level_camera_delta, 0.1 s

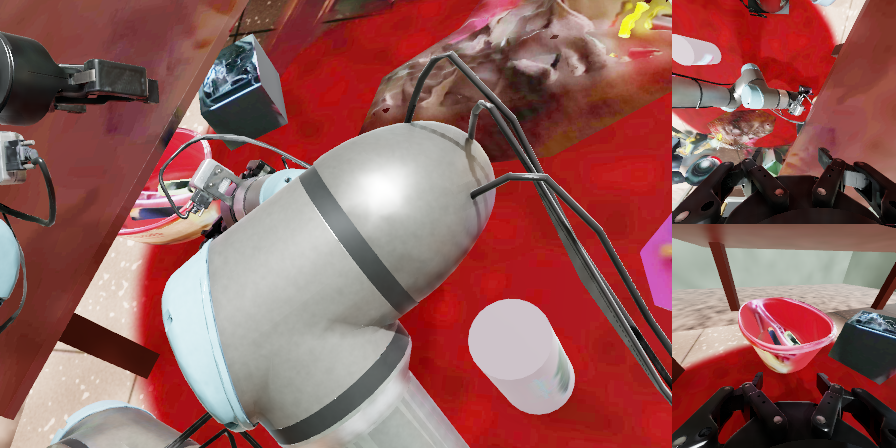R -543 819 540, -70 57 42, 51 0 86, 85. L -437 458 460, 8 88 46, -99 0 17, 88. Camera 868, -35 81 47, 92 40 0

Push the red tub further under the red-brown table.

R481501509500500500499
